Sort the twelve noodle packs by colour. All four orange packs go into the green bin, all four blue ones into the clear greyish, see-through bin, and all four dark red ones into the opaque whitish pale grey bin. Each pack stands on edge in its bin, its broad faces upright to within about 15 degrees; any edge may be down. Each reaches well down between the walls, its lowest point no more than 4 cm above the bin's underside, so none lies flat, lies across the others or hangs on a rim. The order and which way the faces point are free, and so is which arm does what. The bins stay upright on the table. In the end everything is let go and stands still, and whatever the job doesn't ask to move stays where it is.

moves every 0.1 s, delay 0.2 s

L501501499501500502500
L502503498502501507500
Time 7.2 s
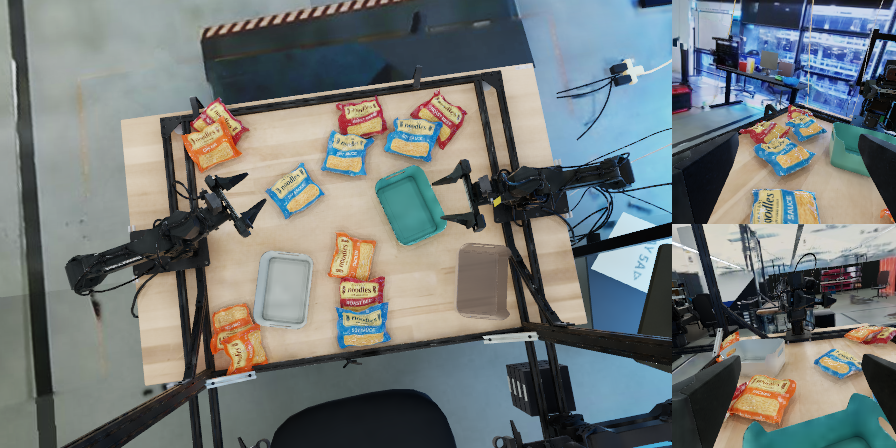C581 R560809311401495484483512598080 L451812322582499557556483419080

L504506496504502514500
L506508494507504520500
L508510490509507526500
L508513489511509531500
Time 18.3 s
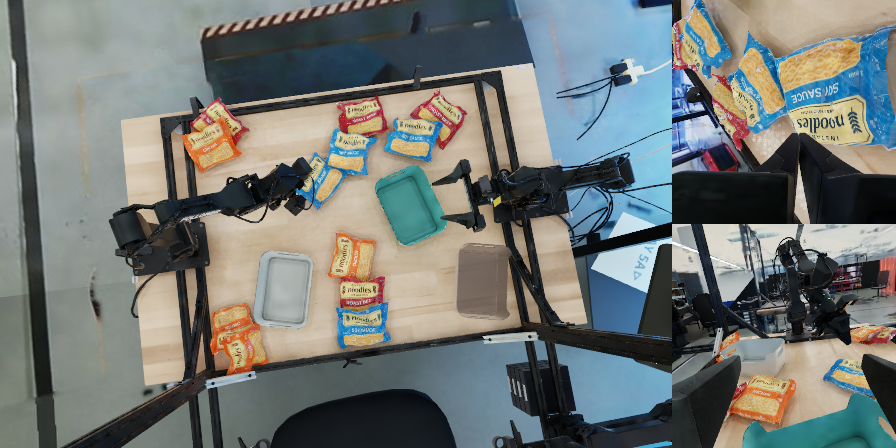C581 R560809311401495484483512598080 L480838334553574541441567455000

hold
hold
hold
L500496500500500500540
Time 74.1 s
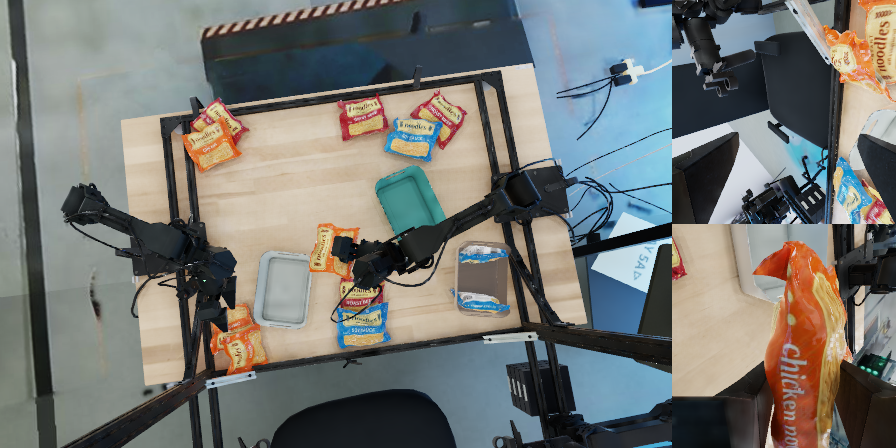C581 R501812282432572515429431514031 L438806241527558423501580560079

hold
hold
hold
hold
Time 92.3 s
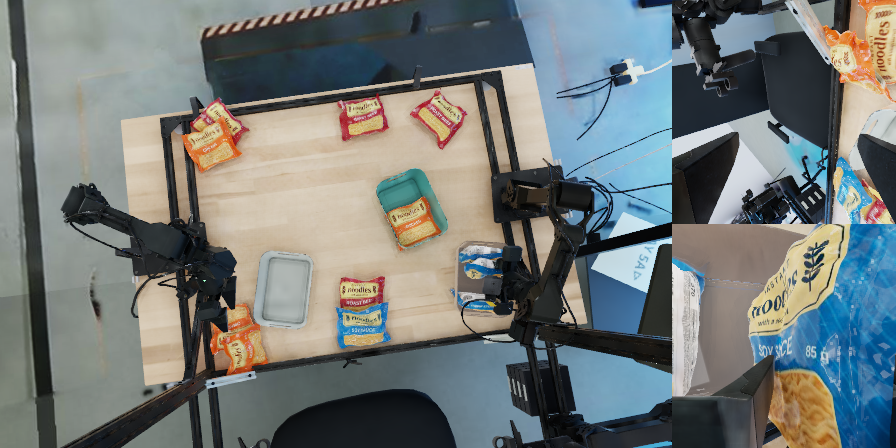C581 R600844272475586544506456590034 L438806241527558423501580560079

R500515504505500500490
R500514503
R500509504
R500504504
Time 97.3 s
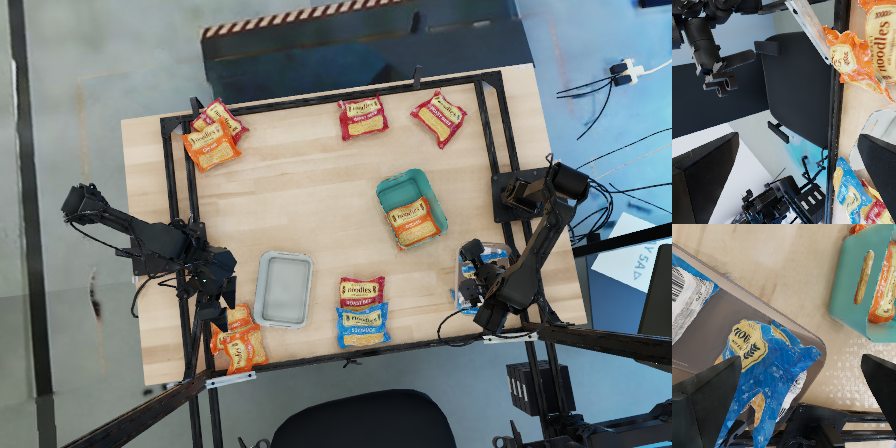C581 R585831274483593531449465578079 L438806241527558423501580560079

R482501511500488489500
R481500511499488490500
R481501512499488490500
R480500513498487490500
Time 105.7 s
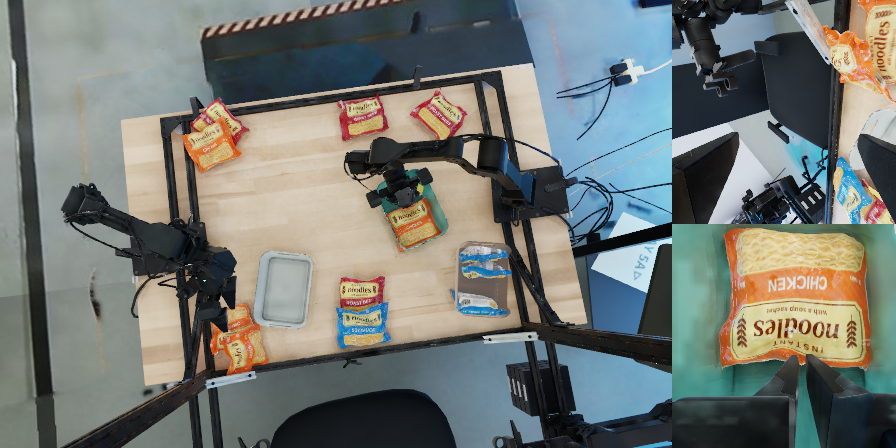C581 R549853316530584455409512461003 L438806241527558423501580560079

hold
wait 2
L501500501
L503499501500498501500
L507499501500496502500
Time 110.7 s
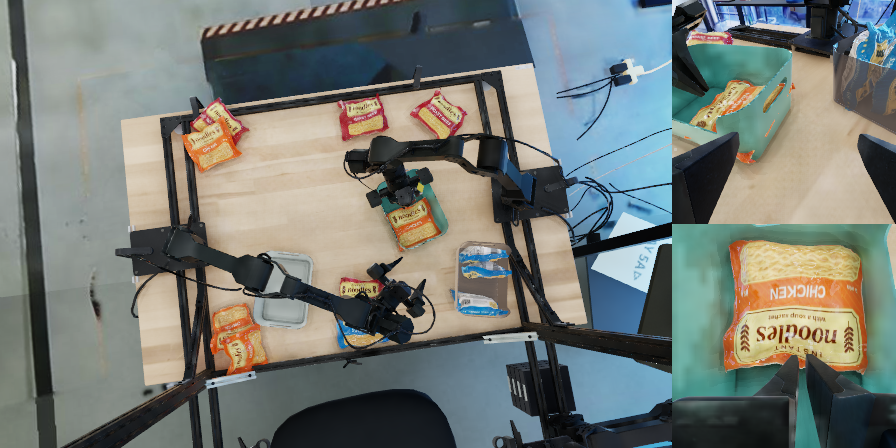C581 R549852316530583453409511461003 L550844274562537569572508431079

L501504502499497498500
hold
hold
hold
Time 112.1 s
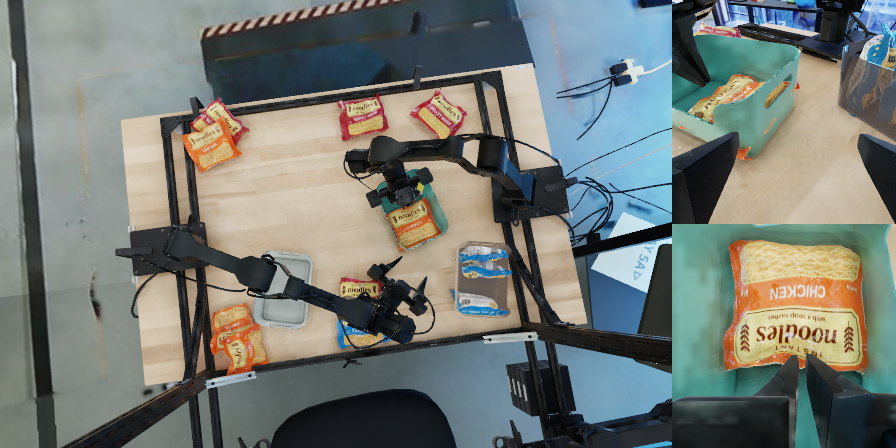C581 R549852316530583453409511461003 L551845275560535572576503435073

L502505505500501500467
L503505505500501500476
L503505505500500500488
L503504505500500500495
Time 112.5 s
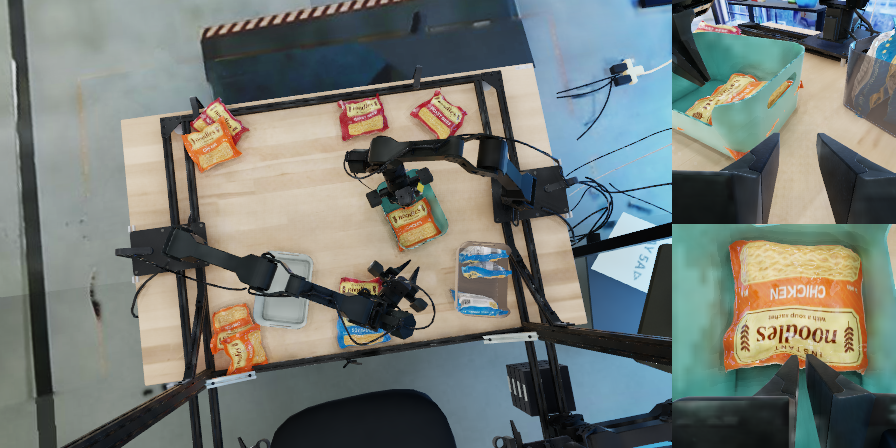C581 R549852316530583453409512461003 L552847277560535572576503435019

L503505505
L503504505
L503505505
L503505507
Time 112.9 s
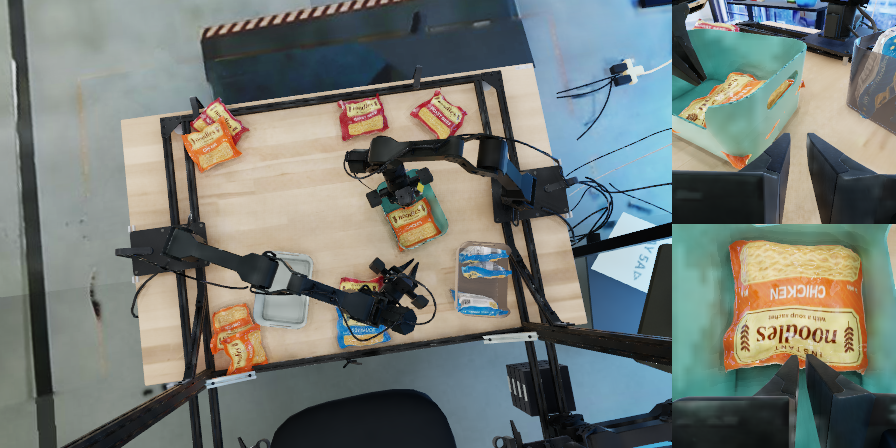C581 R549852316530583453409512461003 L553849279560535572576503435011

L502506506
L502504505
L502503504
L502503504
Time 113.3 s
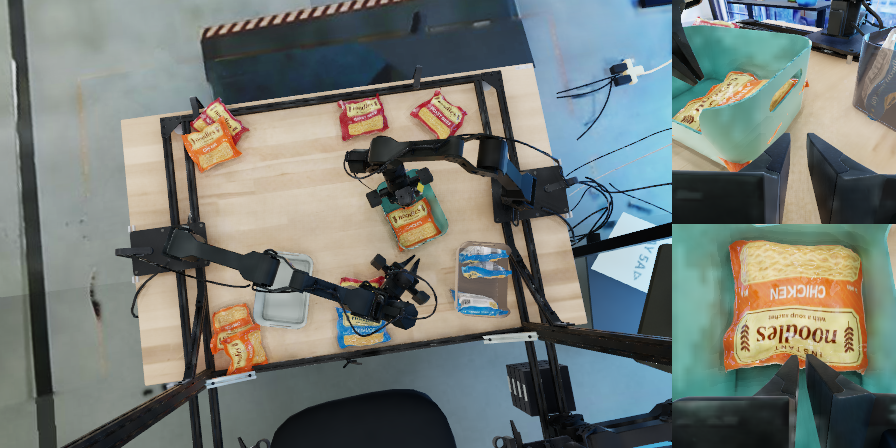C581 R549852316530583453409512461003 L554851282560535572576503435010

L503503504
L502503503
L502502503
L502503503
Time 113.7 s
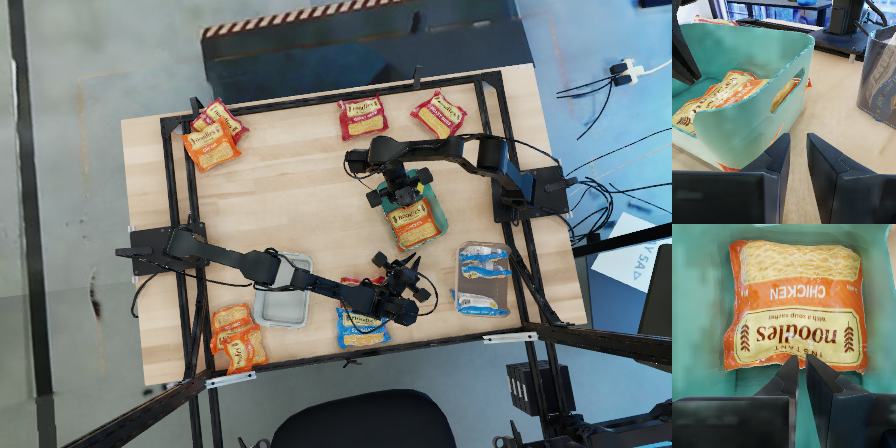C581 R549852316530583453409511461003 L555852283560535572576503435010

L503502504
L502502504
L502502503
L501502503
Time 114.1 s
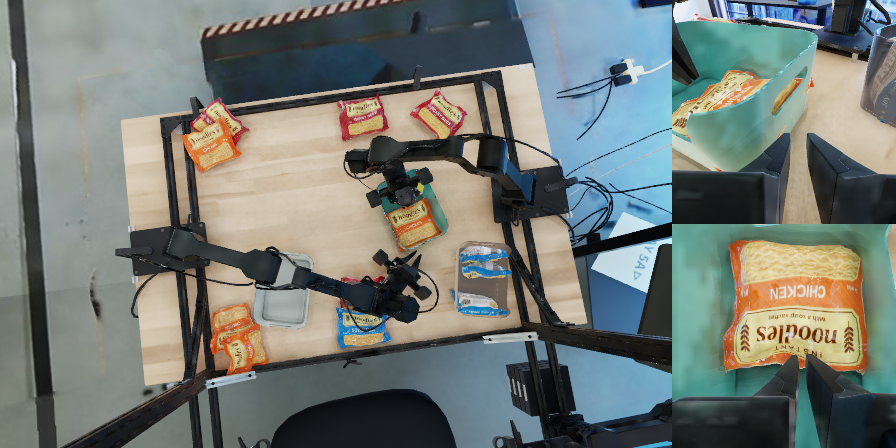C581 R549852316530583453409511461003 L555853285560535572576503435010

L500502505
L500501504
L499500504
L498501504
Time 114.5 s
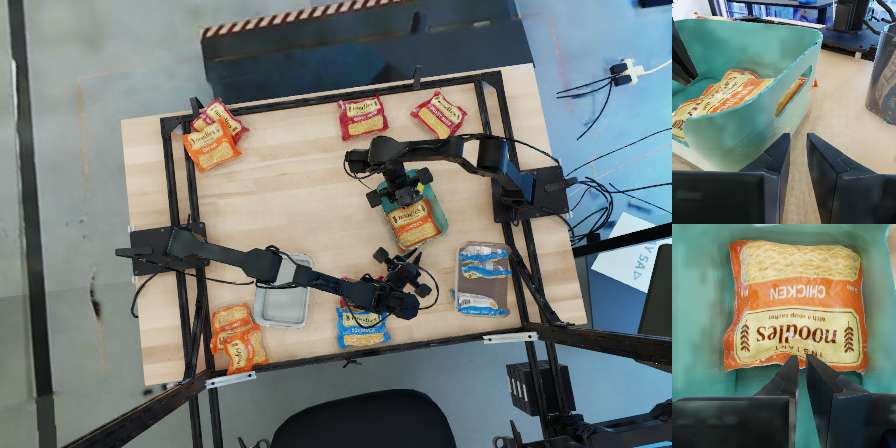C581 R549852316530583453409511461003 L556853286560535572576503435010

L498501503
hold
hold
hold
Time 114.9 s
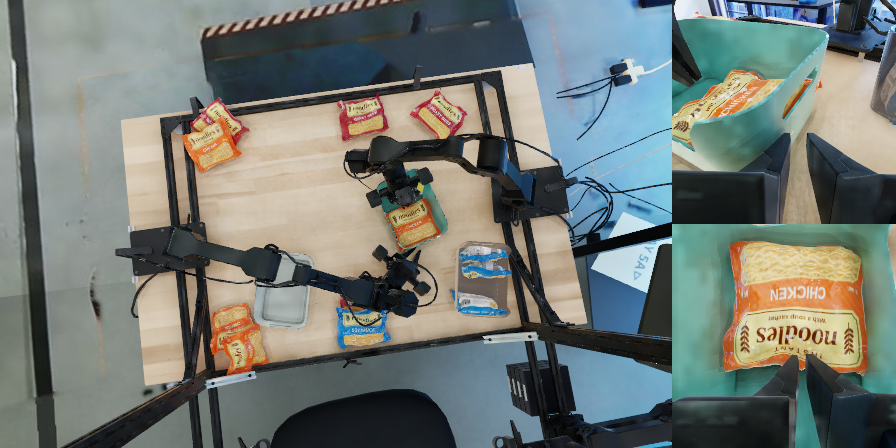C581 R549852316530583453409511461003 L555853288560535572576503435010

hold
R499502501508499504500
R499504502515499507500
R499505502519498508500
R498505502518498508500
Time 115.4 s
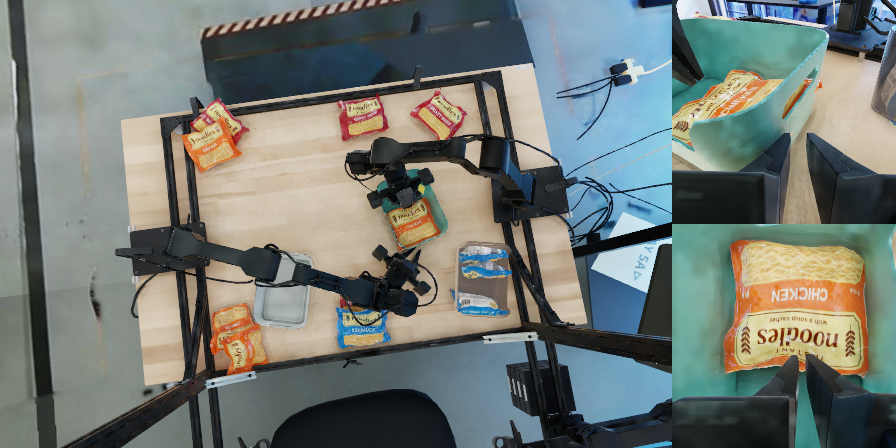C581 R549852316528587459409511461003 L555853288560535572576503435010

R499505502518498507500
R499505502518498508500
R500506502514499506500
R500506503509499504500
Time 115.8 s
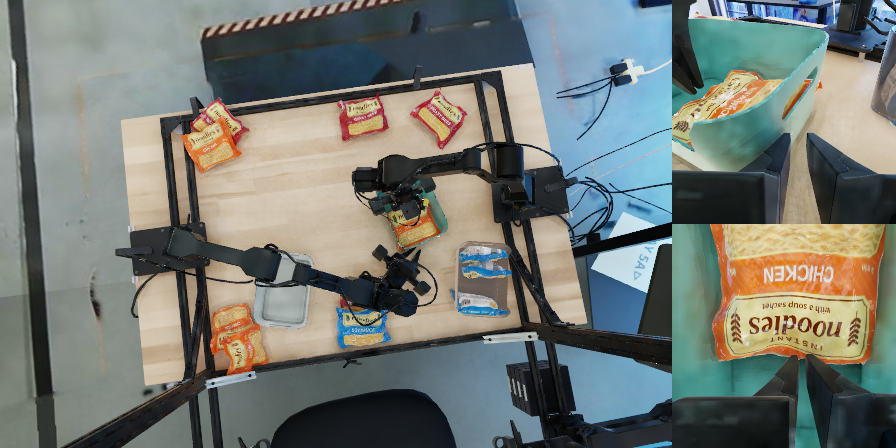C581 R548855317519597483409512460003 L555853288560535572576503435010

R499506502504500502500
R500505501
R500505499
R502507497498500499500
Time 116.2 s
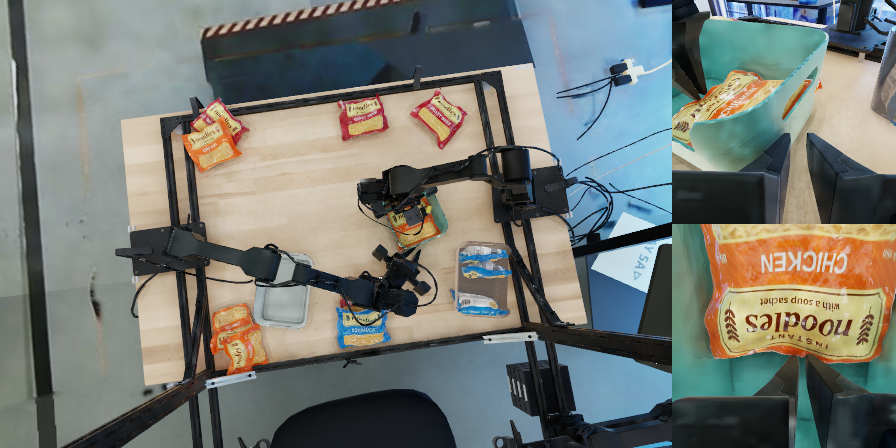C581 R548857318515599495409512461003 L555853288560535572576503435010

R503507496
R503506494
R504506494499500499500
R503504493 L500500502
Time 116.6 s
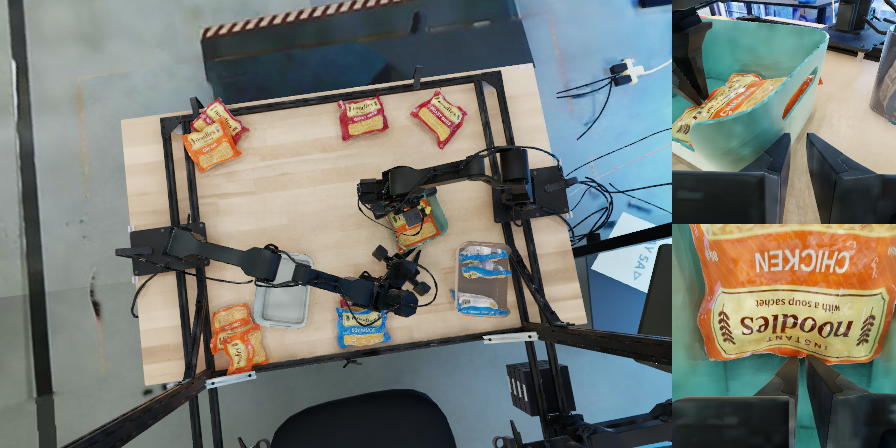C581 R548859317515599494409511461003 L555853287561536571575503434010

R504503492498500499500 L500500502
R504503492497500498500
R504503494497500498500 L500500502
R504501493 L500500503
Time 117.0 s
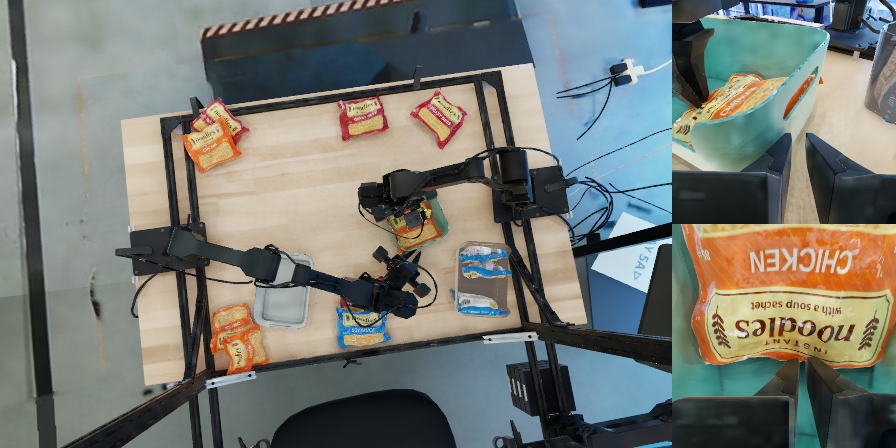C581 R549860316515599493409511461003 L555853286561536570575503434009

R504501493 L499500503
R505502492 L499500503
R505501492 L499500504
R504501493 L500499505
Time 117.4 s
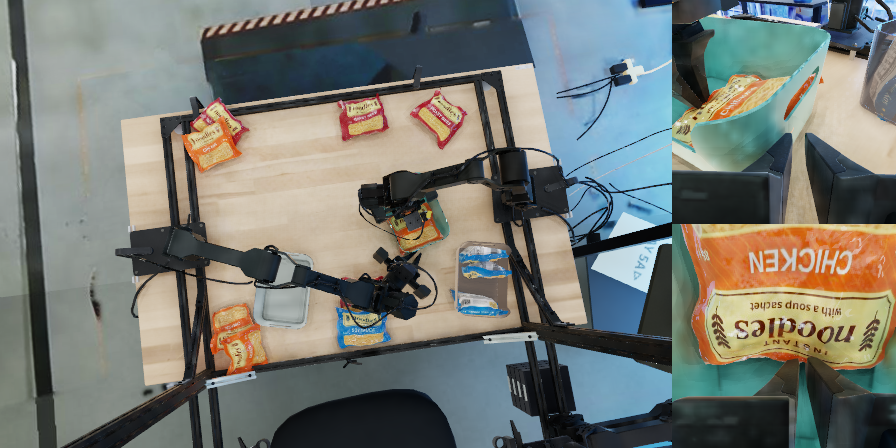C581 R549861315515599492408511461003 L556853285562536570574502433008

R503501495 L499500507
R503501496 L499500507
R503501495 L499501507
R503501496 L499499506
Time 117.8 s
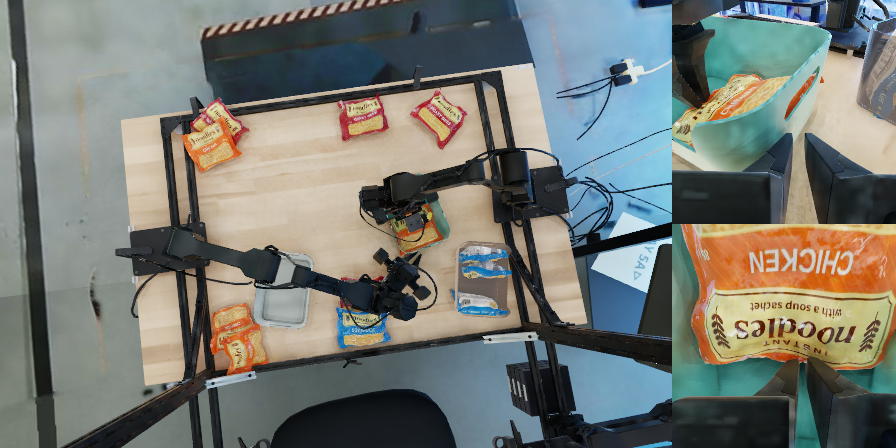C581 R550861314515599492408511462003 L556853285562536569574502432008

R503501496 L499500507
R503501496 L499499507
R503501496 L499499507
R503501496 L499500506
R502500496 L499500506
R503501496 L499500507
R503501496 L499499507
R502501496 L499499506
R502501496 L499500507
R503501496 L498500507
R503501496 L499500506
R501500500 L499500506
R499499504 L499500506
R498497507 L499499506
R497495508498500499500 L499500505
R497496504 L499501502
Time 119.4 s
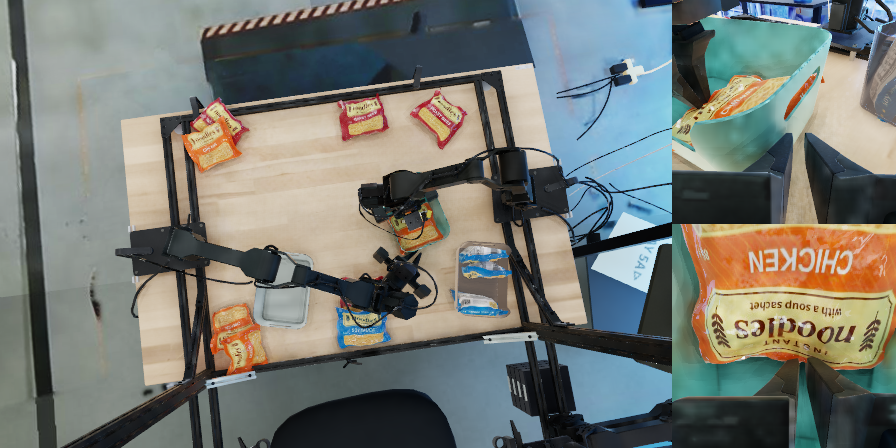C581 R549861315516598492408512461003 L556853286562536570575502433008

R498495503496500499500 L499500501
R498493503495500499500
R498492504495500498500 L500500501
R499495502497500498500
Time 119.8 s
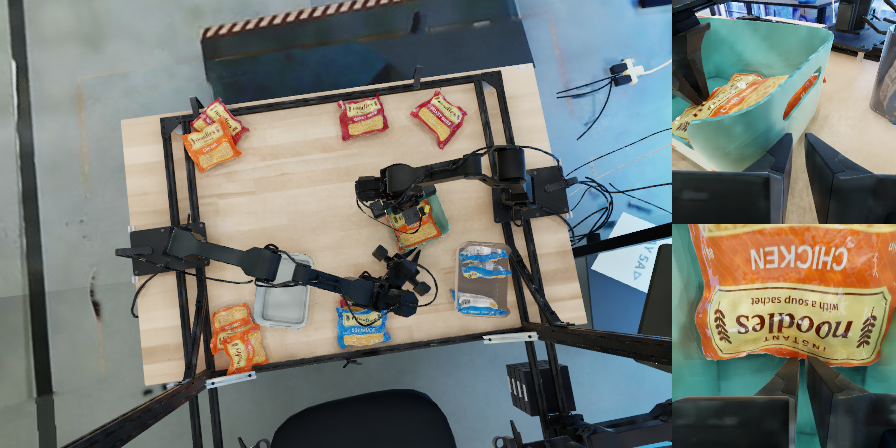C581 R548859317517598488408511461003 L555853288560536571576503435008

R500495502497501498500 L500499500
R500494502496501498500 L499500500
R499493501495501499500 L499500501
R500494501496500499500
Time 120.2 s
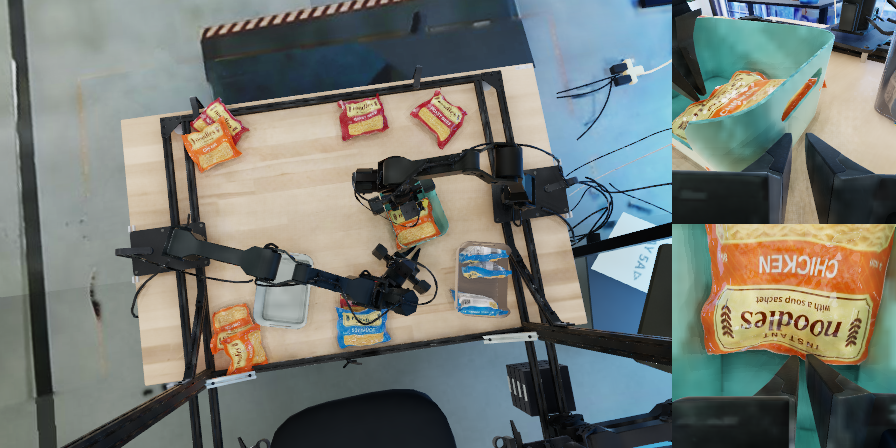C581 R548856318520596482409512461003 L555853289560535572576503435009

R500495501497500499500 L500500500
R500496500497500498500
R500496499496500498500 L500499500
R500495499496500498500 L499500500
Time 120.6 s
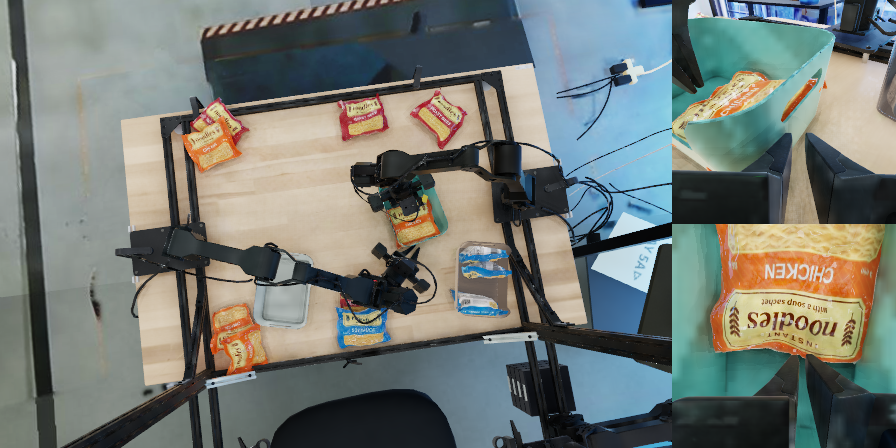C581 R548854318521595477409511461003 L555853289560535572576503435009

R500494499496500499500
R500494499496501499500 L499500501
R500494499496501498500
R500496499496501498500 L499501500
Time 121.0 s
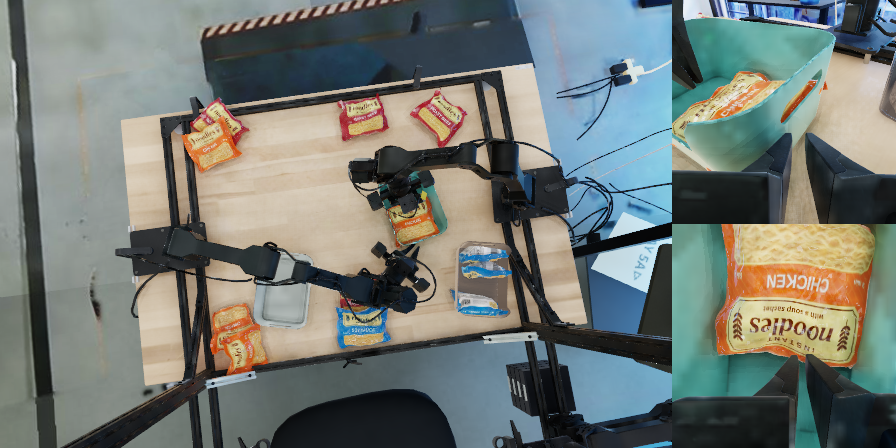C581 R548852318523593472409511461003 L554853290560535572576503435009

R501496499495500498500
R501496498494500498500 L500500501
R501495498494501497500
R501497499497501498500
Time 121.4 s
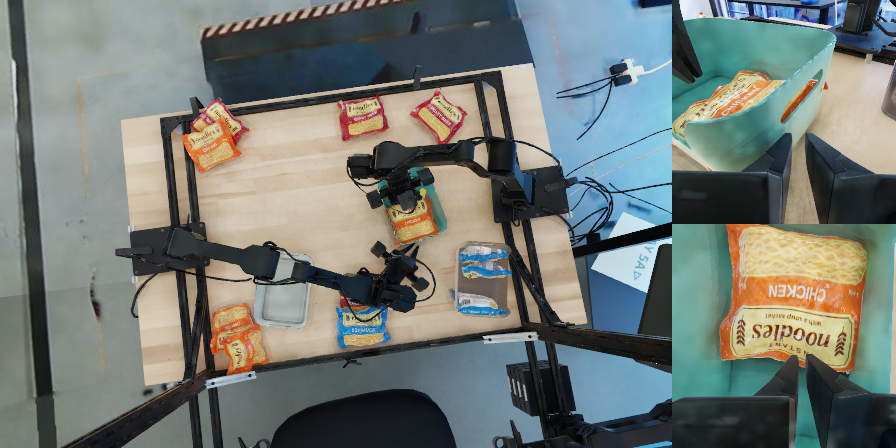C581 R548850318526590466409511461003 L554853290560535572576503435009

hold
hold
hold
hold
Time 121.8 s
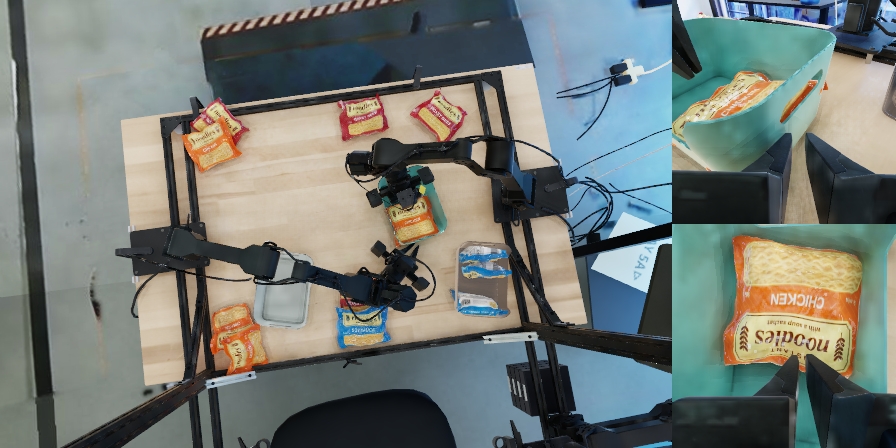C581 R548849317527588462408512461003 L554853290560535572576503435009

hold
R510498491505504502500
R520495480511507505500
R518496473514505506500
R513498471514501505500
R510501473513498504500
R509504474512498504500
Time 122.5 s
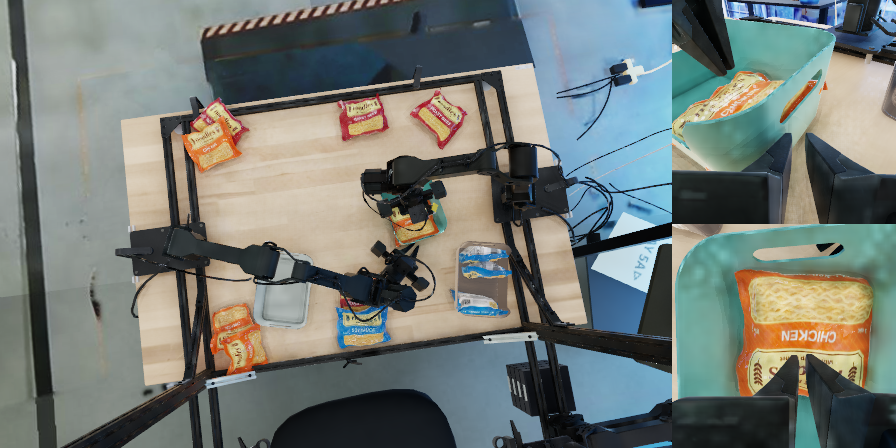C581 R554848309520595474406511468003 L554853290560535572576503435009

R506508484509500503500
R503509492506500503500
R501508499503500501500
R500508500
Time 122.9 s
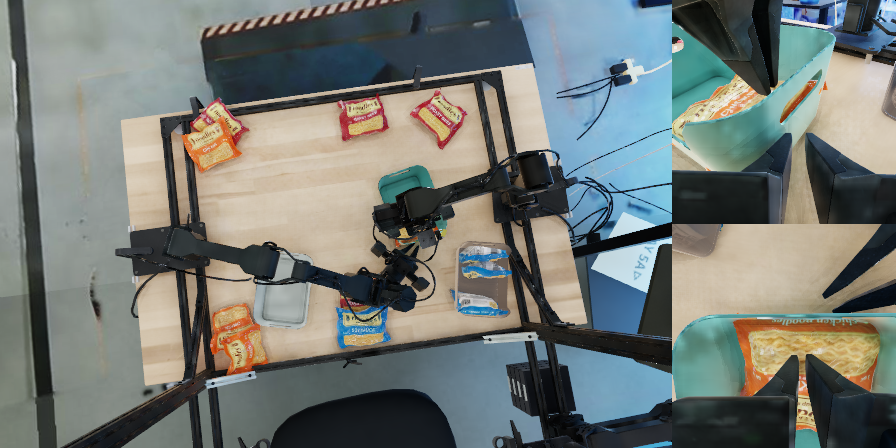C581 R557850301516598489406512469003 L554853290560535572576503435009

R500507501
R500506503
R499504504
R499504505
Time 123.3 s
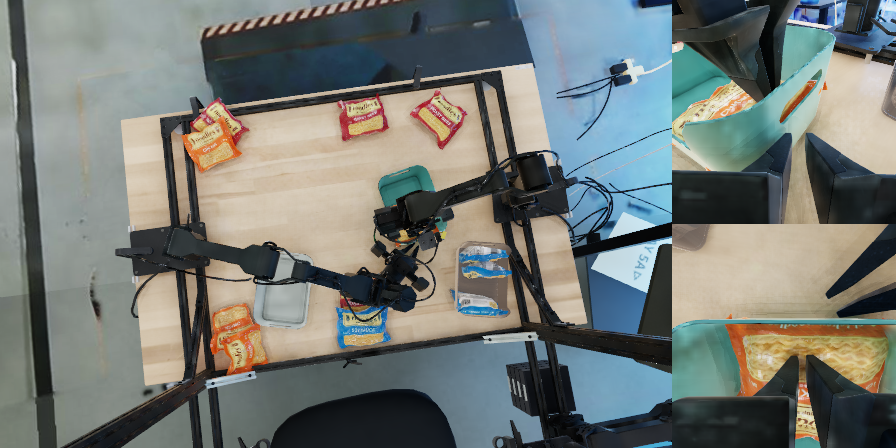C581 R557853301515598491406512468003 L554853290560535572576503435009

R499502505
R498501506
R499497505498500499500
R499493504496500499500
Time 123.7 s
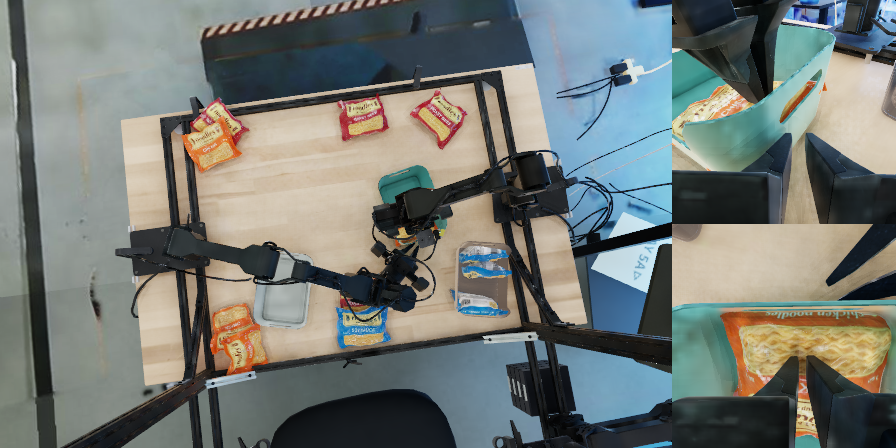C581 R556854303515598491406512469003 L554853290560535572576503435009

R497489508493500498500
R495487513492500497500
R493491520491501497500
R493495522491501497500
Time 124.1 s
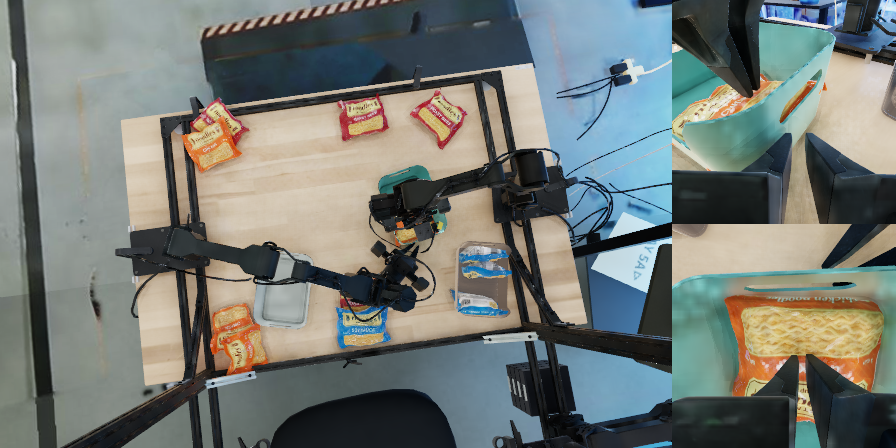C581 R555851306517597484406511468003 L554853290560535572576503435009

R494498521492501497500
R496499511496500499500
R497500509497500499500
R497502509497500499500
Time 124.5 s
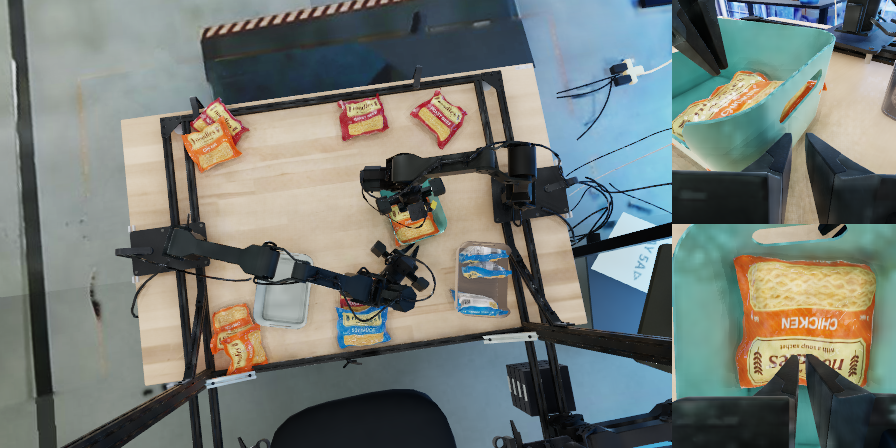C581 R553849314520594473406511468003 L554853290560535572576503435009

R496502510497501499500
R497501508
R498501506498500499500
R498501505
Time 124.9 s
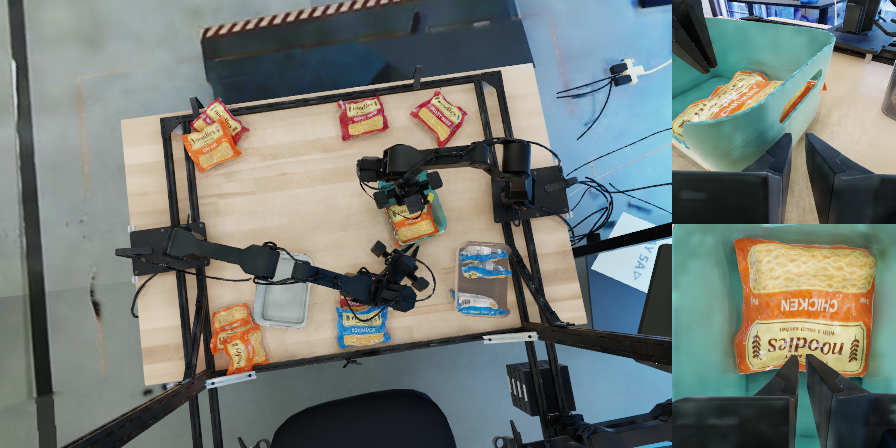C581 R551849317521593470406511468003 L554853290560535572576503435009

R498501505498500500500
R499501504
R499501504498500500500
R498501503
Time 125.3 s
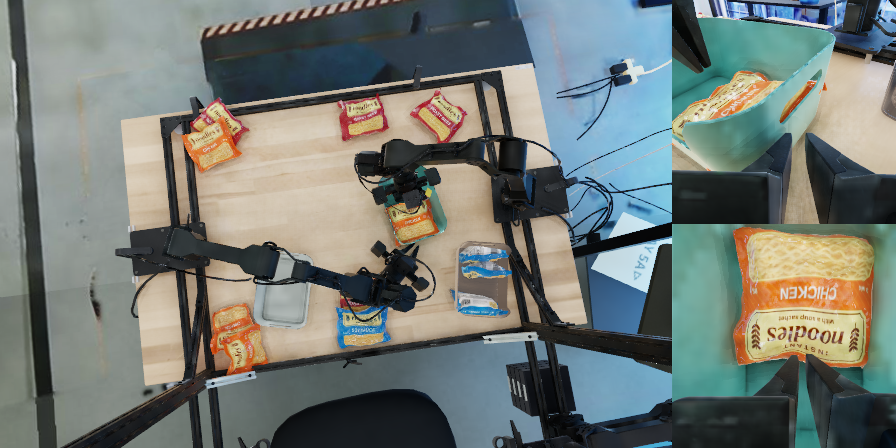C581 R551849319522592468406511469003 L554853290560535572576503435009

R499500502
hold
hold
hold
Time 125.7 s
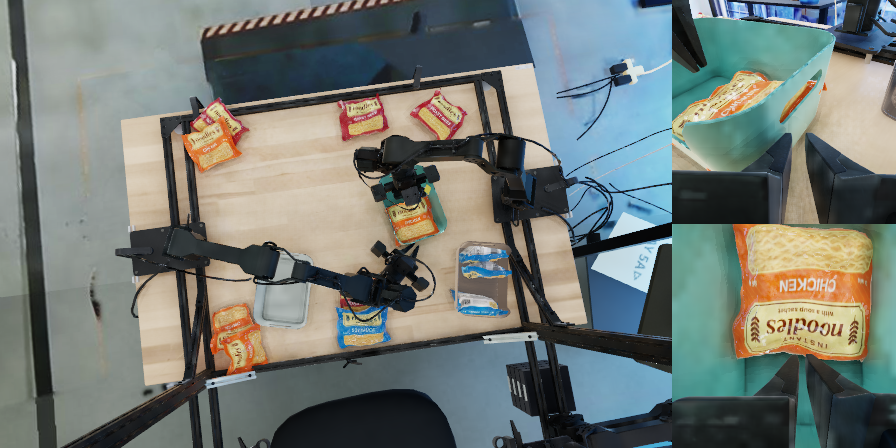C581 R550850321522592466406511469003 L554853290560535572576503435009

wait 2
R494506503505499501500
R488510506509499503500
R491514506512499504500
R496516507512499504500
R500517503510499503500
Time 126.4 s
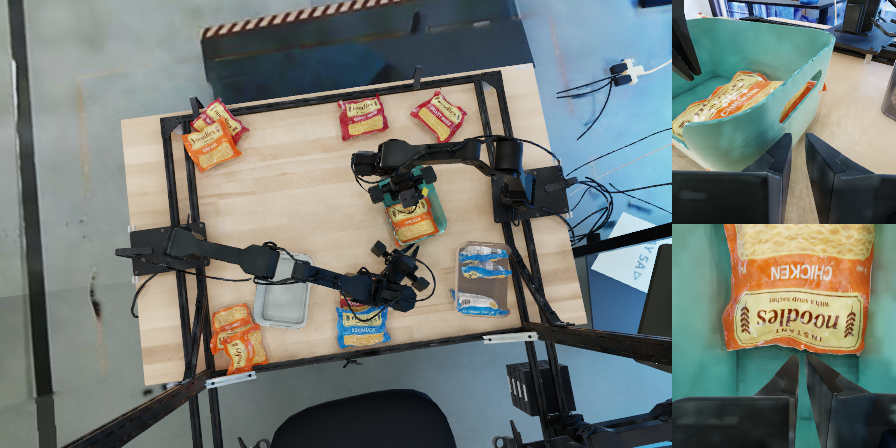C581 R548852322520594474406511468003 L554853290560535572576503435009

R500517501508499503500
R500515499505500502500
R500513499503500501500
R502507496
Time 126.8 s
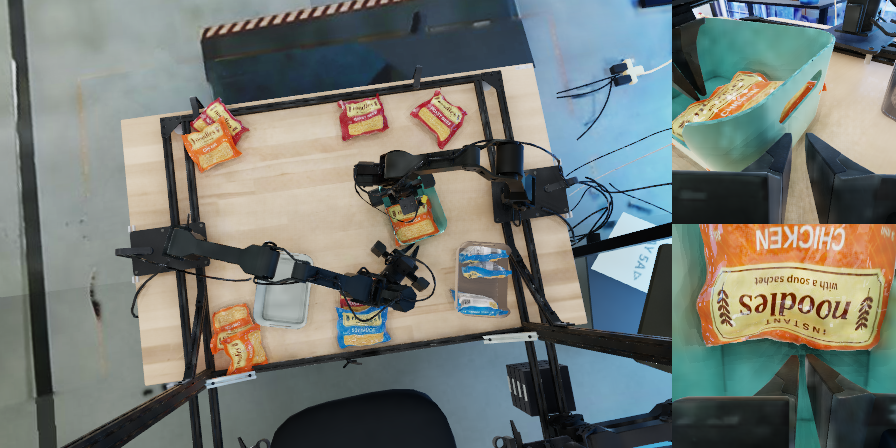C581 R547859323516598487406511468003 L554853290560535572576503435009

R504504493
R503500491
R503500491
R503499494498500499500
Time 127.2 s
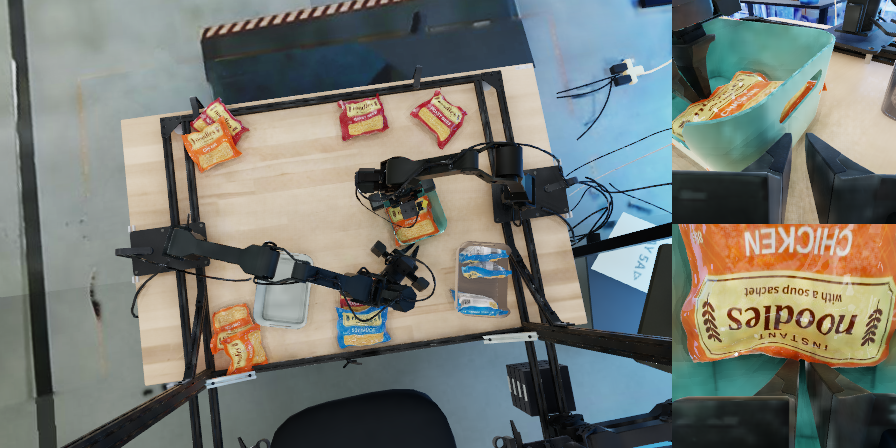C581 R548862321516598489406512468003 L554853290560535572576503435009

R502499495497500499500
R501496496492501497500
R502495496488501496500
R501493496486501495500
